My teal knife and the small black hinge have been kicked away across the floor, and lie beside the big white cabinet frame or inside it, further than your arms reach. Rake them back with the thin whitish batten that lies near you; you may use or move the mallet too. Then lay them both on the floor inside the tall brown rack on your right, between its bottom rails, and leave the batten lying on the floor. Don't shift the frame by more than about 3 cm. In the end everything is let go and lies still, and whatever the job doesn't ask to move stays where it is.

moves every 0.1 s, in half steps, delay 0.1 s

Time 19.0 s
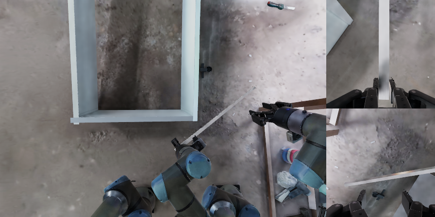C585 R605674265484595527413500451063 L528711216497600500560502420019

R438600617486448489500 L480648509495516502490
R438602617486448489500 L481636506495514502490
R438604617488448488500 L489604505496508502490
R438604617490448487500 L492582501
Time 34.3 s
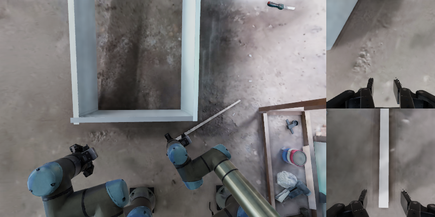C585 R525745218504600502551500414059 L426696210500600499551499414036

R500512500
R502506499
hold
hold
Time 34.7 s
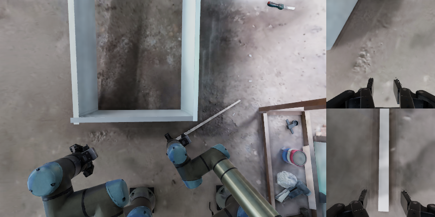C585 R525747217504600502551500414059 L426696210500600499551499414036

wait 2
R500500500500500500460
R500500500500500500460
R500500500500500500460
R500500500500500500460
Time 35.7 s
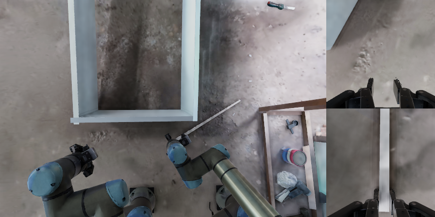C585 R525747217504600502551500414019 L426696210500600499551499414036

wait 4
R505482502
R511464504501498502490
R549446518506494504490
R581444530511492506490
R621450547515490509490
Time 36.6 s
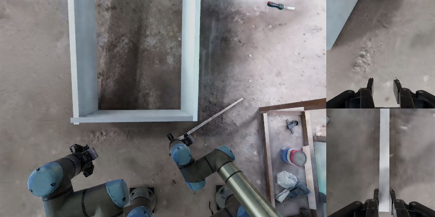C585 R530741219502600504553502415019 L426696210500600499551499414036

R632456558518488512490
R639464577518488512490
R631468589518488512490
R607478615514492511490
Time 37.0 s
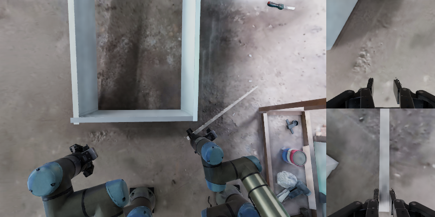C585 R553734230495599514558514420019 L426696210500600499551499414036

R590484631512494512490
R562492650509498511490
R551494655508500509490
R535496659508500508490
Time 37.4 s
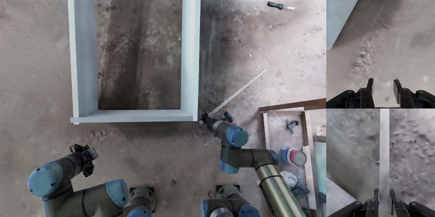C585 R568731254488597521559524423019 L426696210500600499551499414036

R533496660508502508490
R527496661508502508490
R528494663508502508490
R527494661507500506490
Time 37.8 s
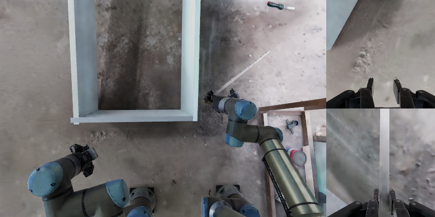C585 R574731283483595526557530424019 L426696210500600499551499414036

R529494660507500506490
R527494661505502507490
R527494661506502508490
R525496662506502508490
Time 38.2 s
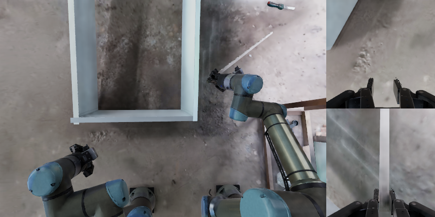C585 R579729312480593529556536425019 L426696210500600499551499414036

R526498659508502508490
R525498662508502508490
R524498660508502508490
R525496662506502508490
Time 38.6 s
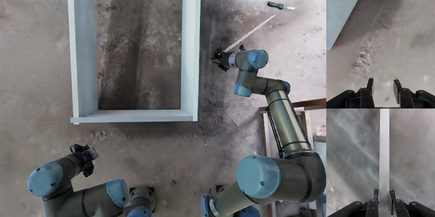C585 R583729341475591534553542426019 L426696210500600499551499414036

R527496661506502508490
R527498661508502508490
R526502659508502508490
R523514641507502506490
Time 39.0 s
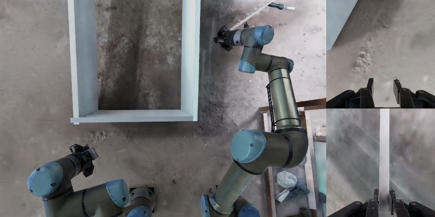C585 R588728370471588538550548428019 L426696210500600499551499414036

R521524626505500507490
R512538576
R508542542
R501530508
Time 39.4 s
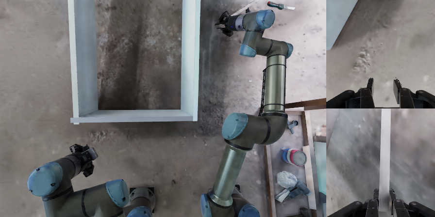C585 R591732390469586541548552429020 L426696210500600499551499414036

R501510506
hold
hold
hold
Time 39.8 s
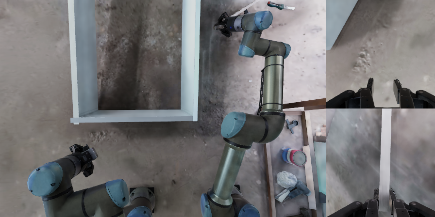C585 R591734390469586541548552429020 L426696210500600499551499414036

R500518500500502500490
R500536500
R503550501500504500490
R503548501
R521532502501508502490
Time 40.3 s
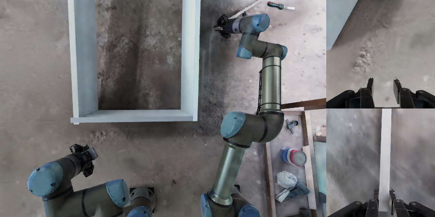C585 R592740391469586542547552429020 L426696210500600499551499414036

R537518504499510503490
R553508505499516503490
R552496510499518503490
R552502508499522503490
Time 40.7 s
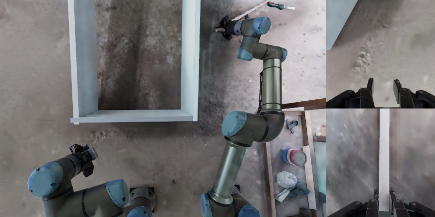C585 R598743391471585543542552426020 L426696210500600499551499414036

R552496508498524505490
R552500508498528505490
R552498508498532505490
R548500510497536503490
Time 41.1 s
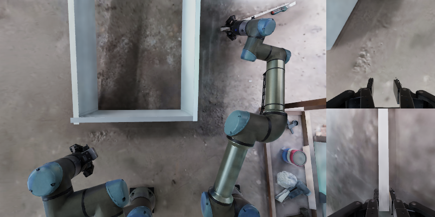C585 R607743393475585547528552420020 L426696210500600499551499414036

R545498508497538503490
R539494509499538503490
R536498506500538504490
R530496504498538505490
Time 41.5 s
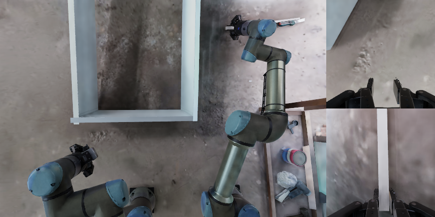C585 R615743394485585550508552415020 L426696210500600499551499414036

R526494504498538505490
R521496504497538503490
R519498503499538503490
R515498500498540505490
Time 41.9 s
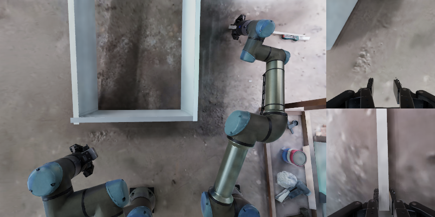C585 R620743395495586551486550415020 L426696210500600499551499414036

R513500499498540505490
R508498499498540505490
R508498499500538504490
R504502494498538505490
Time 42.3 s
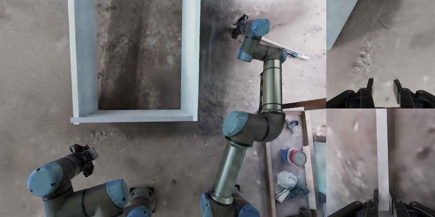C585 R622742395505586551464549421020 L426696210500600499551499414036

R501502493499538507490
R493502490499538507490
R491502489499538507490
R485502485499538507490
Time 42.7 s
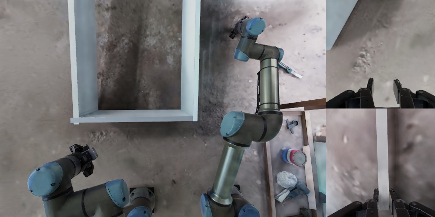C585 R622743393513587548444546431020 L426696210500600499551499414036

R483496486499538507490
R476498484500538509490
R471494484500538509490
R464496483502538510490
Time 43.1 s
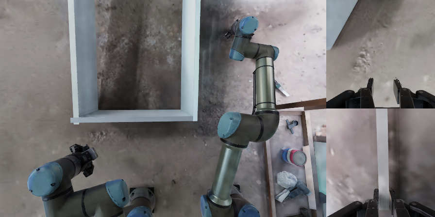C585 R619744391520588543427542446020 L426696210500600499551499414036

R460494483502538510490
R453494483502536510490
R449496483500536511490
R444496483501536513490
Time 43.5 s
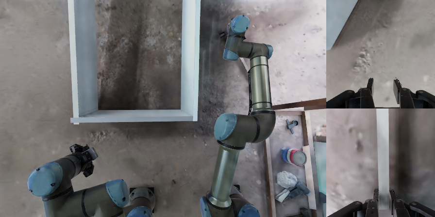C585 R612744387524589538414538465020 L426696210500600499551499414036

R440498483504538514490
R439500481504536514478
R439498481506532513476
R452498484502524510474
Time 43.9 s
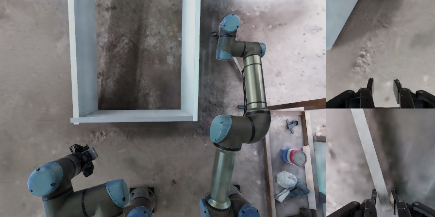C585 R602744384524591535406531486026 L426696210500600499551499414036

R465498489503516507473
R496492500500502500476
R517498504500492496480
R529490511499486494480
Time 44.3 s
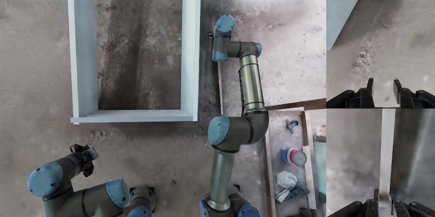C585 R597744383524591534404528493019 L426696210500600499551499414036

R530498509499486494480
R518496507498490496490
R508502503
hold
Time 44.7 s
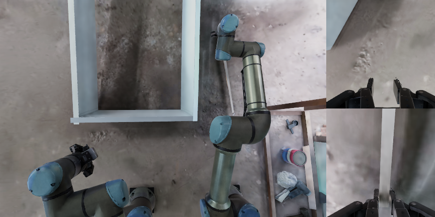C585 R601743384524591535406531486019 L426696210500600499551499414036

hold
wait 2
R499482498
R499464498
R498436475499502503490
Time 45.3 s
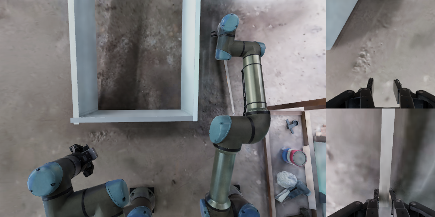C585 R601743384524591534406531486019 L426696210500600499551499414036

R496418456498502505490
R491410414491502508490
R487410392488502512490
R483406372482506514490
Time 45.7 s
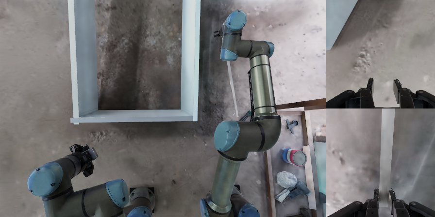C585 R600730374521593531405527485019 L426696210500600499551499414036

R482398375480508515490
R481396377478508514490
R481398377478506514490
R483408387480506513490
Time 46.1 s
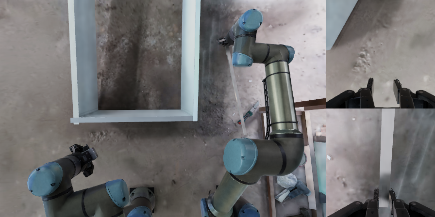C585 R597713351514598517402516486019 L426696210500600499551499414036

R484418400481504513490
R489442431489504509490
R493458450492502506490
R497480477
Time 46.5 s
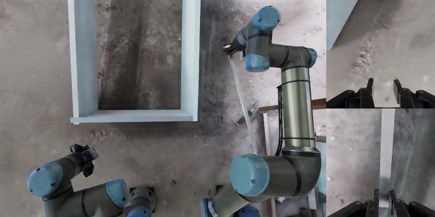C585 R594700335507600507401508488019 L426696210500600499551499414036

R500490489
R500494500
R500494500
R500494500
R500496500
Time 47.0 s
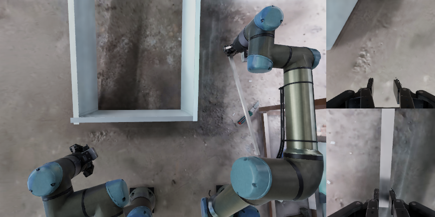C585 R594699333506600505401507488019 L426696210500600499551499414036

hold
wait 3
R499518498504502500490
R499536498508502503490
R499574494513504505490
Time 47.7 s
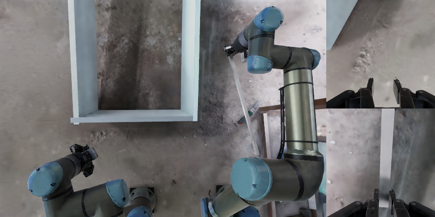C585 R594700333506600507401507488019 L426696210500600499551499414036

R500596491517504508490
R500628485524506509490
R500640485528506509490
R501638482526506508490
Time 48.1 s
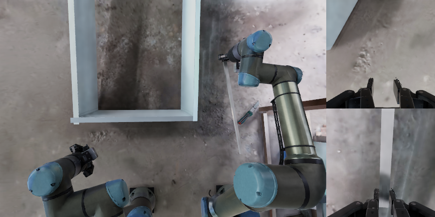C585 R593719331502598519400503492019 L426696210500600499551499414036

R500624485521504508490
R501598488511502504490
R500578496
R500550500
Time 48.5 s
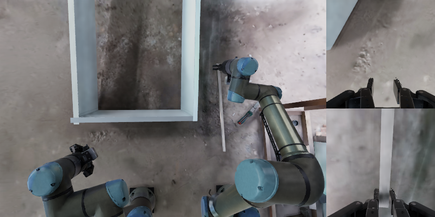C585 R594739329498595530400500494019 L426696210500600499551499414036

R499540498
R499522498
R499512498
R499506498
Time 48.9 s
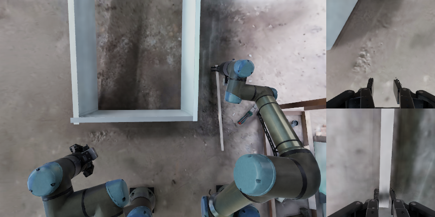C585 R594744329499595530400500494019 L426696210500600499551499414036

R499504498
R500504500
hold
hold
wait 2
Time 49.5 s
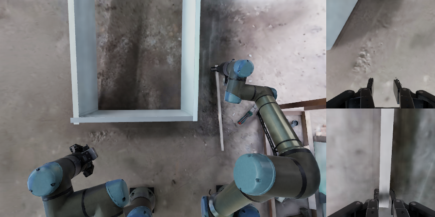C585 R594745329499595530400500494019 L426696210500600499551499414036

R500500500501502502540
R500500500501502502540
R500500500501500502540
R502498499500500500536
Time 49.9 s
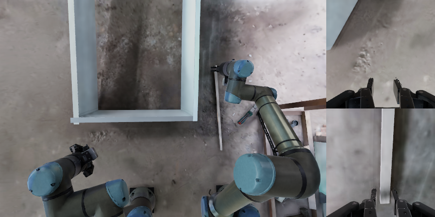C585 R593745329498595530400500495034 L426696210500600499551499414036

R501480497500500500523
R501462497500502500510
R513446479497506499500
R522442462496512500500
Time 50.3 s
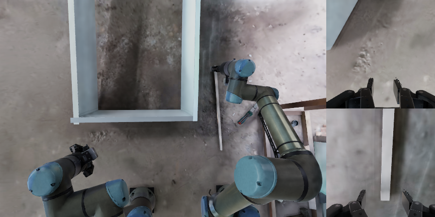C585 R594741328498595530400500495064 L426696210500600499551499414036

R543456420491526500500
R556470394489534500500
R570482371487542501500
R574478365486544502500
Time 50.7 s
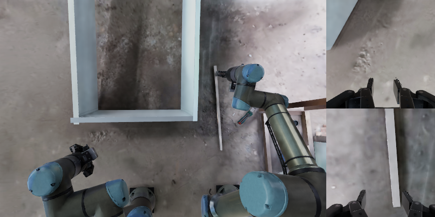C585 R601734314503597524401500511064 L426696210500600499551499414036

R577478361486546504500
R578478361485544505500
R579482362485544506500
R579482362485544506500
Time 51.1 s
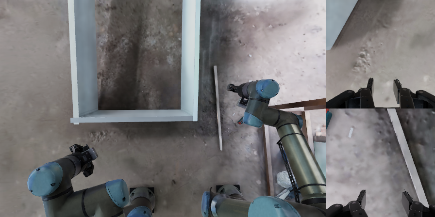C585 R615731289506599514407500538064 L426696210500600499551499414036

R579482362486546508500
R577480363489544509500
R569490380489540509500
R560500393491534508500
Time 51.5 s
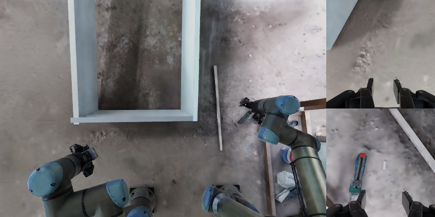C585 R629728264503600504421500562064 L426696210500600499551499414036

R536518438493522505500
R519530468499510503500
R501526497
R500514496
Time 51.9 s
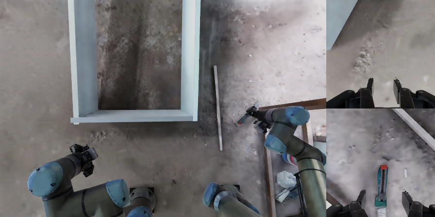C585 R635731253500600500430500571064 L426696210500600499551499414036

hold
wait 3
R504514505
R508528509
R509552511
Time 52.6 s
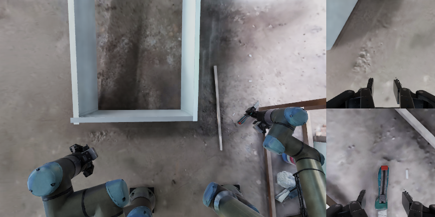C585 R636733253500600500430500571064 L426696210500600499551499414036

R506566508
R502560504
R500546500
R500528500
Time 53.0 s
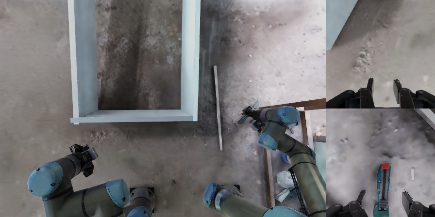C585 R637743255500600500430500571064 L426696210500600499551499414036

R500524500
R500512500
R499506498
hold
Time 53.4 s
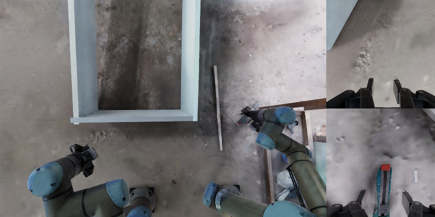C585 R637747255500600500430500571064 L426696210500600499551499414036

hold
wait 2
R500500500498500501460
R500500500498500501460
R500500500500500500460
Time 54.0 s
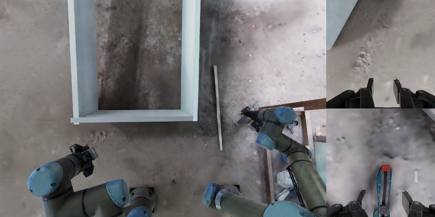C585 R637747255500600500430500571056 L426696210500600499551499414036

R500500500500500500460
R500500500500500500468
R500500500498500501471
R501500502500500500471
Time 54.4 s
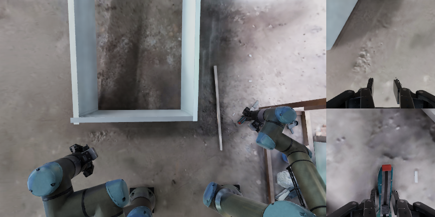C585 R637747255500600500430500571029 L426696210500600499551499414036

R500500500500500500471
hold
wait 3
R486488493
R475476487
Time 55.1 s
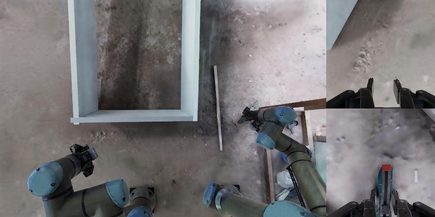C585 R637747255500600500430500571029 L426696210500600499551499414036

R442456486500504500490
R421448489501508502490
R416454489501520502490
R433466488501528502490
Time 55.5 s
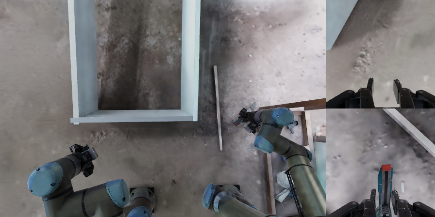C585 R626739252499600500432500573029 L426696210500600499551499414036

R477474467501540502490
R512472447503546501490
R571470427502560499490
R603466426502570499490
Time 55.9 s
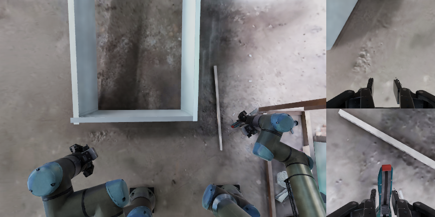C585 R623734245498600501452499588029 L426696210500600499551499414036

R639468439500578500490
R647470453502578499490
R657480475500578500490
R658484483499580498490
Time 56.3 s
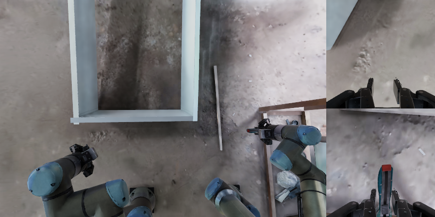C585 R647729235499600502498498600029 L426696210500600499551499414036

R662490501497580499490
R661492508497582499490
R642508516498572501490
R622520514498562501490
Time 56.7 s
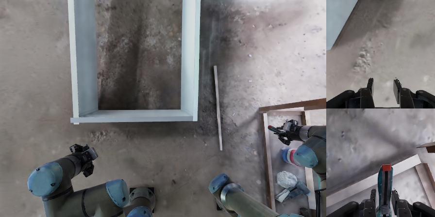C585 R675727235500600501546499589029 L426696210500600499551499414036

R570536511498536501490
R535538504500518500490
R504528500
R502512499
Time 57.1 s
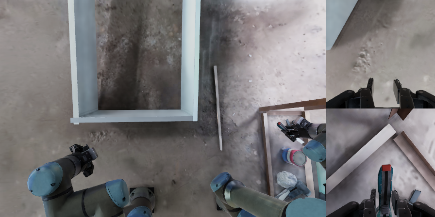C585 R687733236500600500564500577029 L426696210500600499551499414036

hold
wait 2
R503520501
R503540501499498498490
R502554499
